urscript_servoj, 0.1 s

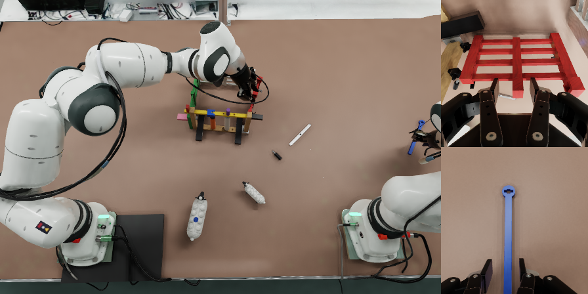R joints -18 10 -12 -151 122 178 -120, 296 -792 51, 29 -18 -94, -53 -85 0, 38. L joints -31 50 -23 -80 -13 140 -105, 481 -111 122, -16 -48 -87, 95 -33 1, 46. Camera -85 30 1055, 34 0 -94, -1 -100 0
servoj([-0.3212, 0.1696, -0.2144, -2.6424, 2.1297, 3.1030, -2.0879]) # right
rq_move(146) # right
servoj([-0.5340, 0.8685, -0.4055, -1.3936, -0.2350, 2.4396, -1.8390]) # left
rq_move(122) # left

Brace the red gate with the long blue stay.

servoj([-0.5446, 0.8788, -0.3944, -1.3724, -0.2223, 2.4275, -1.8591]) # left
rq_move(121) # left
